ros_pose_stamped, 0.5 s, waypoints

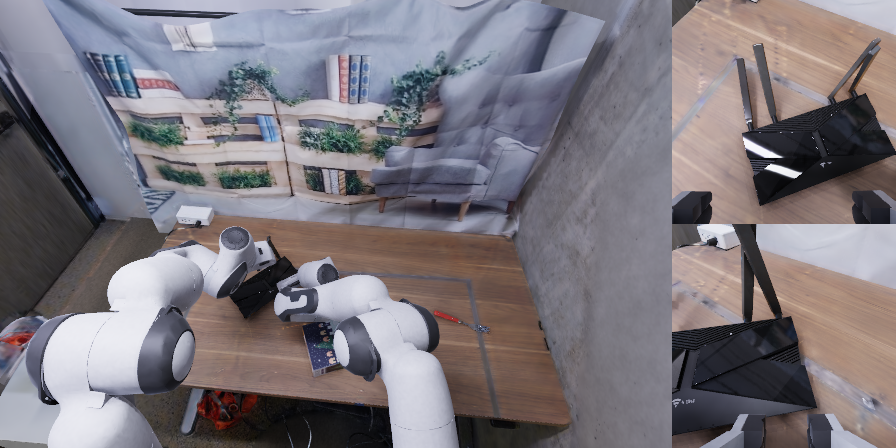R 684 102 92, 50 40 -76, 60 -80 -2, 24. L 594 261 218, 29 16 -94, 47 -88 -1, 78. Camera -40 -69 1144, 68 4 -73, 8 -100 1
right_pose: {position: {x: 0.6843, y: 0.1016, z: 0.0916}, orientation: {x: -0.892, y: -0.295, z: -0.322, w: 0.118}}
right_gripper: {position: 0.0236}
left_pose: {position: {x: 0.5942, y: 0.2609, z: 0.2179}, orientation: {x: -0.956, y: -0.238, z: -0.164, w: 0.044}}
left_gripper: {position: 0.0779}

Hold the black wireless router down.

right_pose: {position: {x: 0.7109, y: 0.1288, z: 0.0716}, orientation: {x: -0.878, y: -0.314, z: -0.340, w: 0.126}}
right_gripper: {position: 0.0251}
left_pose: {position: {x: 0.6145, y: 0.2624, z: 0.2086}, orientation: {x: -0.950, y: -0.254, z: -0.176, w: 0.048}}
